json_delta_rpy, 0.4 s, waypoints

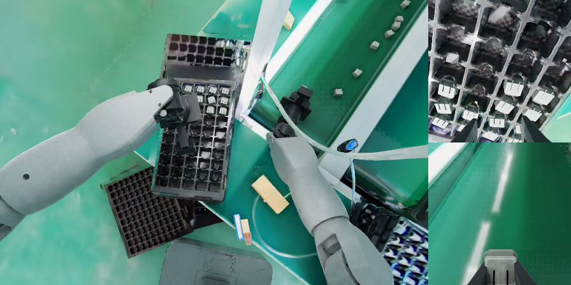R 832 -153 6, 91 -28 -30, -29 -96 0, 17. L 609 193 193, 14 -4 -99, -39 92 -10, 32. Camera 404 68 918, 20 5 -98, 19 -98 -1

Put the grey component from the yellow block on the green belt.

{"right": {"position": {"x": 1.4, "y": -1.7, "z": 2.0}, "rotation": {"roll": 0.1, "pitch": 0.0, "yaw": -0.6}, "grip": 0.13}, "left": {"position": {"x": 17.4, "y": 17.4, "z": -22.9}, "rotation": {"roll": 6.3, "pitch": -2.0, "yaw": -11.0}, "grip": 0.35}}
